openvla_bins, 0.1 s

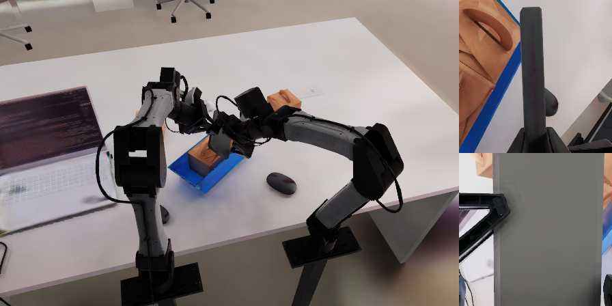R -22 -39 1046, -63 17 76, 71 54 46, 96. L -55 -83 1082, 67 26 70, 72 -45 -53, 13. Camera 938, -1 -69 -73

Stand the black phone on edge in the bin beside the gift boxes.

128 128 128 127 129 128 255 128 128 128 128 129 127 0
